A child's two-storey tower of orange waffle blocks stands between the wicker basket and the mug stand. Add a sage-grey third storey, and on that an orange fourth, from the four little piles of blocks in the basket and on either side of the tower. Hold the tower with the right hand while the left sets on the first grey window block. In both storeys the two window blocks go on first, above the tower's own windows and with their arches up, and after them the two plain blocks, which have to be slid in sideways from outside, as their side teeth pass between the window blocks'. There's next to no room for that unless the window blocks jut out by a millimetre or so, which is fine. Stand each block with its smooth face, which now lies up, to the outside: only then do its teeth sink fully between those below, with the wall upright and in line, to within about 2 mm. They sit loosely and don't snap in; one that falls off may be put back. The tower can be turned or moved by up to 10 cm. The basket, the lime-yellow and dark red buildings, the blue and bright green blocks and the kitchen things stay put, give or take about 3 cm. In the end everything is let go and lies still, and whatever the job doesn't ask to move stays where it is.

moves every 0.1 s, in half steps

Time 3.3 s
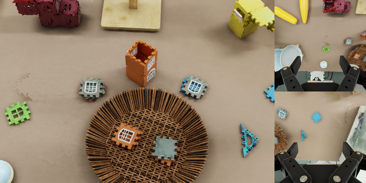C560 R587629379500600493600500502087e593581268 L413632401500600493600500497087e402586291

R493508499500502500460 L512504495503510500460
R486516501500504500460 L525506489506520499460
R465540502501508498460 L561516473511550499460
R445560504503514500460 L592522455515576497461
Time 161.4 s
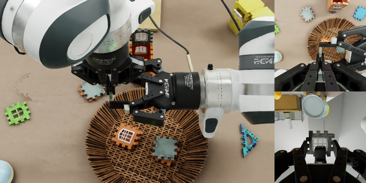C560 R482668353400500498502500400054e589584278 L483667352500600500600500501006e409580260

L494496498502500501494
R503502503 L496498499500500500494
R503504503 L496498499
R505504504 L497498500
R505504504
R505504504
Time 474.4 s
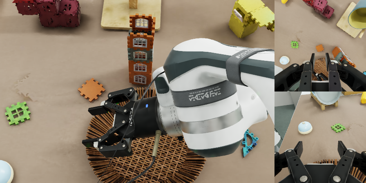C560 R468686342411545505510509599072e579582268 L457641400498600502589501545028e411586290

R459518512480514465500 L426500483494566495500
R467520512478516458500 L398500485495568496500
R476514514483518465500 L427500488497546495500
R483516514481520461500 L398500491497552495500
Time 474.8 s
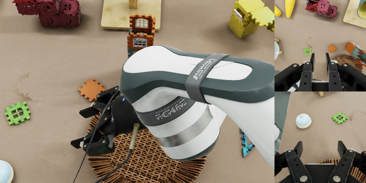C560 R464688342422563503516515598072e577583269 L442642399497600501598503518028e407584286

R481510513484522463500 L433500493498538493500
R485508511482522459500 L414500494498532493500
R488504511485524462500 L446498496499520492500
R491502514484526460500 L424498497499516492500
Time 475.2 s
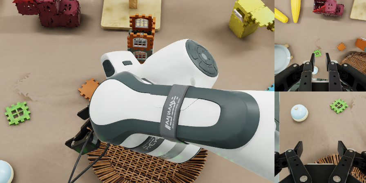C560 R463689342438578502525517595072e575584270 L429642398496600500600504506028e404583282

R496502515487526463500 L450498497499512492500
R495502512485528459500 L454498498499510492500
R498502509485524464500 L478498498499508492500
R498500509483530452500 L477498499498508493500
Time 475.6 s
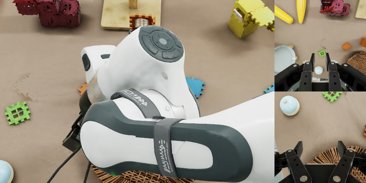C560 R464690342456590504538514592072e574585272 L421642398497600500600503505028e403582280

R497500519482534443500 L489498501498508493500
R495500527484538432500 L496498502498508493500
R488500558486536439500 L502498501498508493500
R482502581490534447500 L507498501498508493500
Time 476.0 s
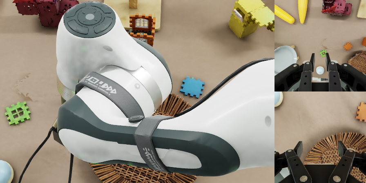C560 R466688346491600502554503584072e568589280 L419642398497600500600503503028e403582280

R479508610493526465500 L507498501499506494500
R477512627494518479500 L506498502499504494500
R478516633495512491500 L504498501
R479516631497510495500 L503498503
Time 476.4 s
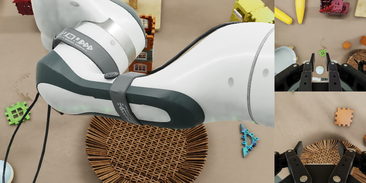C560 R466690362499600501560500580072e561597291 L420642398500600500600500502028e402582280

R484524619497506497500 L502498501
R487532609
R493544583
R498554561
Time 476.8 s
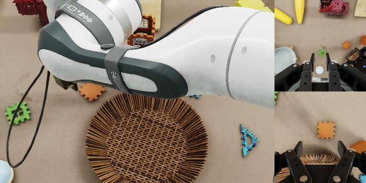C560 R467694377500600501562499579072e557606299 L420642398500600500600500501028e402582280

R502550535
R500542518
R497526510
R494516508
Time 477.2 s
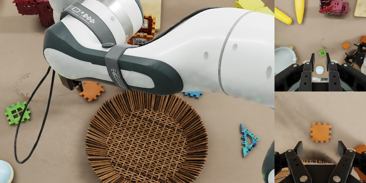C560 R468700380501600499561500579072e556609302 L420642398500600500600500501028e402582280

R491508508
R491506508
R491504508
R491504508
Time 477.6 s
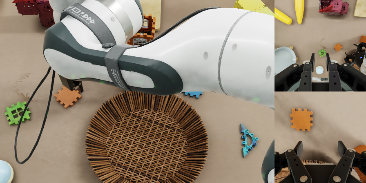C560 R468701380501600499561500579072e556609302 L420641398500600500600500501028e402582280

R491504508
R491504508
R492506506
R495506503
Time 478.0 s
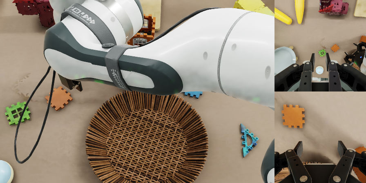C560 R468701381500600500561500579072e556610302 L420641398500600500600500501028e402582280

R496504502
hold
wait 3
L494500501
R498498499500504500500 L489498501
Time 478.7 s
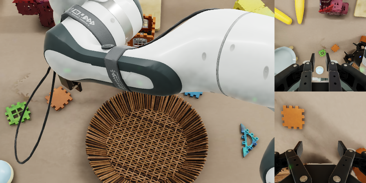C560 R467702381500600500561500579072e555610303 L420641398500600500600500501028e402582280

R493498496500506500500 L470498501
R487498494500510500500 L456496500
R468500489500510500500 L439494498
R449504483497508500500 L427492497
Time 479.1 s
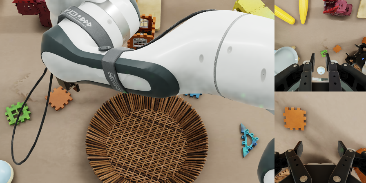C560 R465701380500600501562499578072e554611302 L414641399500600500600500503028e402582280

R436508480497508500500 L434492495
R434510479497506497500 L447492492
R443510481497506497500 L462494489
R465506489495506496500 L478496489500506500500
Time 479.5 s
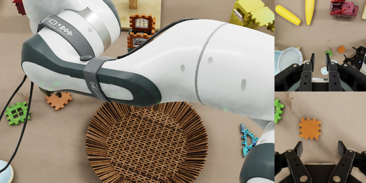C560 R455702377498600501562500578072e549615302 L407641399500600501600500504028e400582280

R474504494497506495500 L486496488497506500500
R481502497497508495500 L489496488
R483502496498508496500 L491498489
R484504494498506496500 L491498489
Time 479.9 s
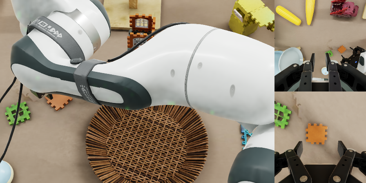C560 R451702376497600501562501578072e547618303 L406640399500600501600500503028e400582280

R487504494498506493500 L489498488
R493502496498506493500 L491498489
R494502498498506493500 L495496491
R494502498499506494500 L499496492
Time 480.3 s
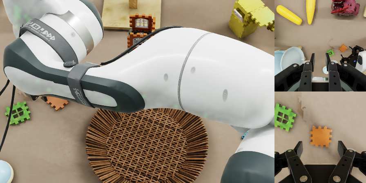C560 R448703375498600500562501578072e545620303 L405640398500600500600500501028e400582280

R496502499499506494500 L504498495
R501502498498506493500 L504500498
R506502499498506493500
R509502502498506493500
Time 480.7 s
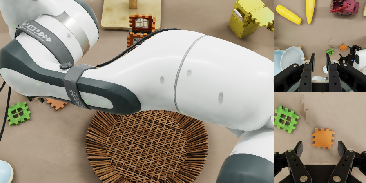C560 R446703374498600501562501578072e543622303 L405640398500600499600500501028e400582280

R512500502499506494500
R512500502498506496500
R513500500498506496500
R510500501498506496500
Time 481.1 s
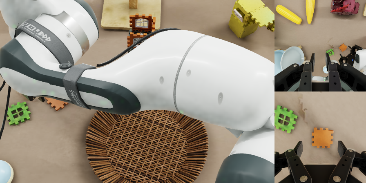C560 R447703375499600500563500577072e543622303 L405640398500600499600500501028e400582280

R507500501
hold
hold
hold
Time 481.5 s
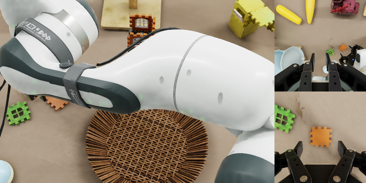C560 R448703375500600500565500576072e543623303 L405640398500600499600500501028e400582280

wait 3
R500508497
R500516497
R500530497
R500544500
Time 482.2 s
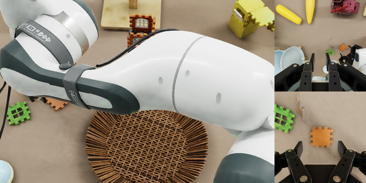C560 R448705374501600499565500576072e543624303 L405640398500600499600500501028e400582280

R499550502
R496552502
R496546502
R496538502
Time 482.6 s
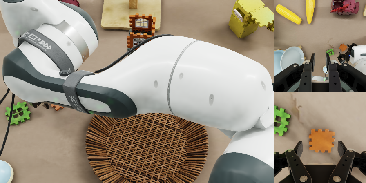C560 R448712374502600498565500576072e542626304 L405640398500600499600500501028e400582280

R497526503
R497518503
R497512503
R500508503
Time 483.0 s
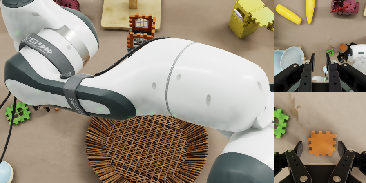C560 R448714374502600498565500576072e542627305 L405640398500600499600500501028e400582280

R500506503
R500504503
R500504503
R500504503
R502504501503500503460
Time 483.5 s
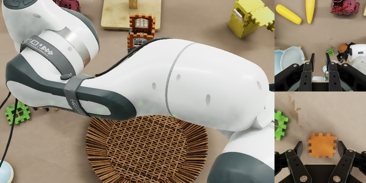C560 R447715375500600499565500576071e542627305 L405640398500600499600500501028e400582280

R504500498502500501460
R505496497500500500460
R505496494500500500460
R502500494498500499460
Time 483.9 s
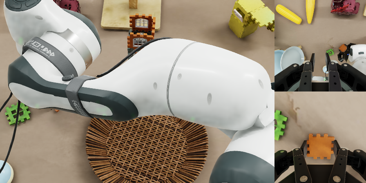C560 R447715375500600500564500576054e542626304 L405640398500600499600500501028e400582280

R500498497500500500460
R500498500500500500460
hold
hold
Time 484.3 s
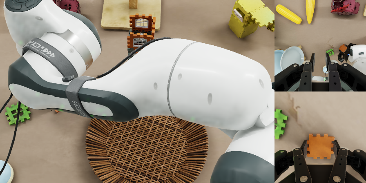C560 R448715374500600500564500576054e543625304 L405640398500600499600500501028e400582280

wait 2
R499488502
R499478502
R498450499
R499424494
R503406474 L504498498
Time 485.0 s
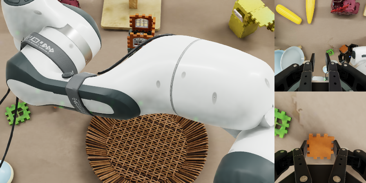C560 R447709375499600502564499576054e544622303 L405640398500600499600500501028e400582280

R503396453 L505498497
R505414419494500498490 L531500482
R510438391493500496490 L554500467
R523462373494496501490 L593498442
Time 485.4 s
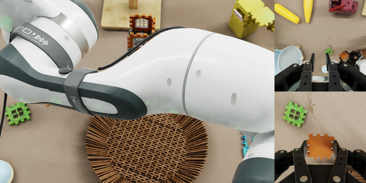C560 R446696366498600501564500577054e547614298 L410640396500600499600500501028e401582278

R536474366496494507490 L622498422
R550472383498486527490 L642496405
R569466401500480544490 L648498397
R589460434504470561490 L651500394
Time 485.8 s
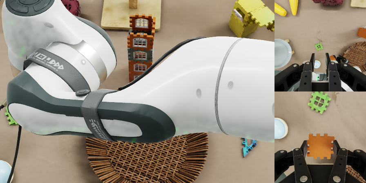C560 R446690352481598499558512580054e557599290 L431640385498600499600502500028e403580270

R604462454507466566490 L650502396
R601488467510474547490 L601502425
R586494475515476544490 L600504427
R555488484516480537490 L561502452502498494500
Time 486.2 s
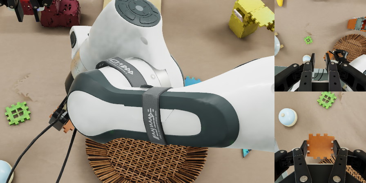C560 R459687348454589498544525587054e572587279 L449640373498600499600502500028e405579263

R538472485517478543490 L586502441502498494500
R531466494516480540490 L563502456
R529460496520478545490 L591500441
R524460499522480542490 L566500456
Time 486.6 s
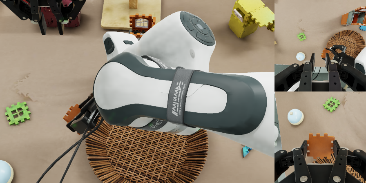C560 R465685347437578498531528591054e577584272 L461640366498600500600502500028e406579261

R525456498524478549490 L593500442
R517456496521482544490 L567500457
R521446494523478553490 L581498450
R511446493520480545490 L555498465
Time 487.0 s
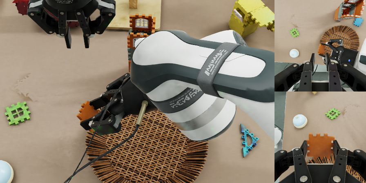C560 R471683347422563500521525595054e580582267 L472640359498600501600502500028e407579259

R519436495527478559490 L570498457
R527428499534478572490 L563496462
R536420504540480586490 L561496465
R543420517542484584490 L542498478
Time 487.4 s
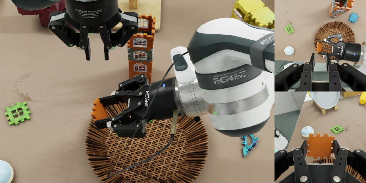C560 R477678346406535499506518598054e582582266 L480641353498600501600502500028e408579259

R539422528541490581490 L526498491
R523432535534494565490 L514516499497498495500
R506444539529496550490 L510534501497498495500
R492458535520496535490 L510564501497498495500
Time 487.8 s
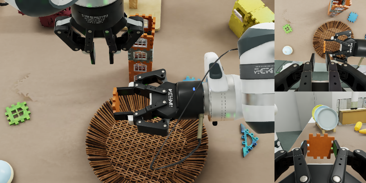C560 R484673349400509500500506600054e585582272 L481643353498600501600502501028e408579258

R483462530515496523490 L508586499
R477462528512496517490 L508588496
R477462525511498515490 L508580496
R478462523510498513490 L507552495
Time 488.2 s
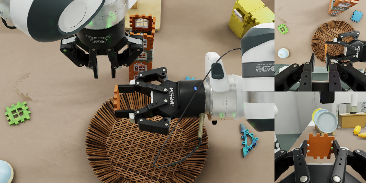C560 R485673350400506500500504600054e586583275 L481655353498600501600502501028e408579259

R479464522510498513490 L508528496
R481466520510498513490 L508510496
R482472519507498511490 L509502495
R487484513504498508490 L509500495
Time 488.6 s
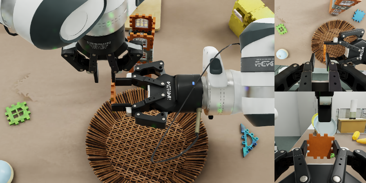C560 R483669352400501499499500600054e586584276 L481658353498600501600502501028e408580259

R492494506 L509500495
R496500502 L508500496
L505500497
hold
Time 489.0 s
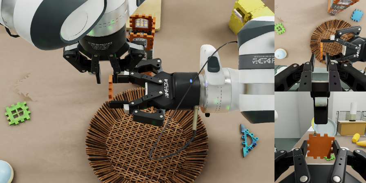C560 R482668353400499499499500600054e586584278 L483658353500600500600500502028e408580259

hold
R503498497
R503498497
R503498497
R503498497
R503498497
R503498497 L497506500
R503498497 L497516500
L499532502
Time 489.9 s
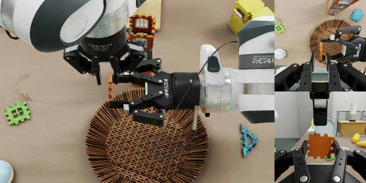C560 R482668353400499499499499600054e586584278 L483659353500600500600500502028e408579259

L499544502
L499546502
R503502497 L500542500
R503504497 L502532501
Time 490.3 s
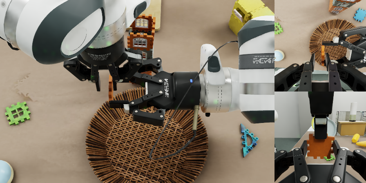C560 R482668353400499499499499600054e586584278 L482665353500600500600500502028e408579259

L504524501
L506514502
L507508501
L509506502
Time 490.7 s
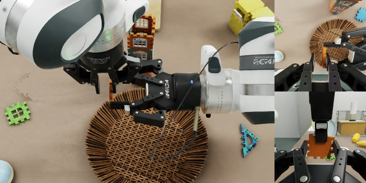C560 R482668353400499499499500600054e586584278 L481667353500600501600500502028e408579259

L509504502
L509504502
L509504502
L509504502499504502472
L506504502499502502472
L505502504500502500474
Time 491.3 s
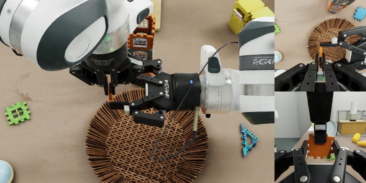C560 R482668352400500499499500600054e586584277 L483667352501600500600499501008e408580259

L493502505499502502490
L489500507499500502494
L489500507499500502494
L491500505499500502494
L491500505
L489500504
L489500504
L489500504
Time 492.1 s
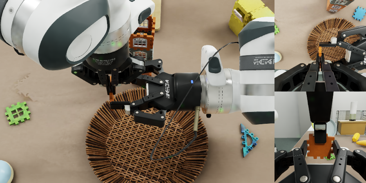C560 R482668353400500499499500600054e586584277 L484667352501600500600499501006e409580260

R497498500501500498518 L489500504
R497498500501500498518 L489500504
R497498500501500498518 L489500504
R499500502501500498514 L489500501
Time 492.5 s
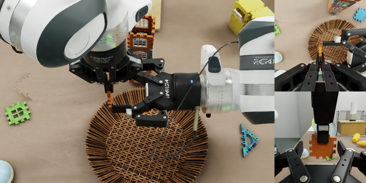C560 R482668353400500499499500600071e586584277 L482668354501600500600499502006e408580260

L497498495
L505496491
R499504502 L508494491
R499504502 L506494492
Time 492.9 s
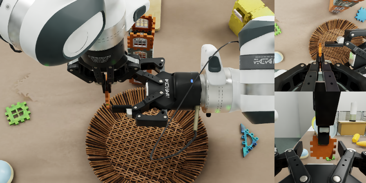C560 R482668353400500499499499600072e586584277 L482668353500600499600500501006e408580261

R499504502 L505494494
R499504502 L504494495
L500494497
L500496497
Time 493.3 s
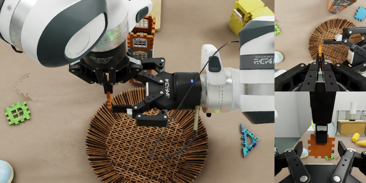C560 R482668353400500499499499600072e586584277 L482667353500600500600500501006e409580260

R506502499
R514502499
R540502499
R562502500
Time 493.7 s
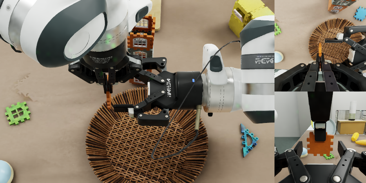C560 R484669354400501500500499600072e586584277 L482667353500600500600500501006e408580260

R582500495
R591492490
R575490485
R558488481
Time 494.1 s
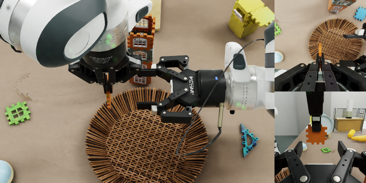C560 R496670356400502501501499600072e588583275 L482667353500600500600500501006e408580260

R534488478499496504500
R518488478499496504500
R509488479499496504500
R508488481501496506500
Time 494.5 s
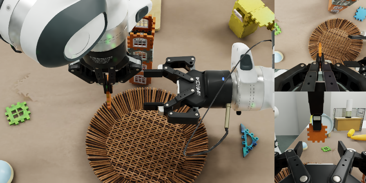C560 R497670355400502501501500600072e589583274 L482667353500600500600500501006e408580260

R507488482501496506500
R507488482501496506500
R509490486
R508494491
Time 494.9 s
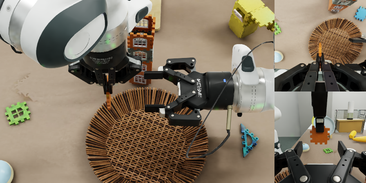C560 R498668353400500499499500600072e589583274 L482667353500600500600500501006e408580260

R505496497
hold
hold
hold
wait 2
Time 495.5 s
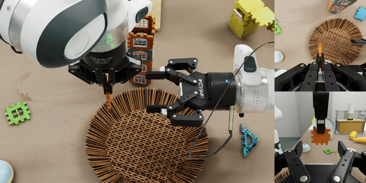C560 R498668353400500499499500600072e589582273 L482667353500600500600500501006e408580260

R507502501500500500515 L501500506500510500494
R514502502500500500515 L502500510500520500494
R537502502501500498515 L502500523500548500494
R557500501 L503500534498574499494
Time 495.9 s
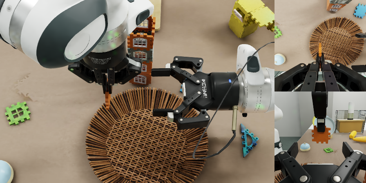C560 R501668353400500498498500600087e589582273 L482667353499600500599501490006e408580260

R579500506499504494500 L507500548500602497494
R593500510499506492500 L511500559498620496494
R591500529499508486500 L514500564498630496494
R582500545497508485500 L516500568498636499494
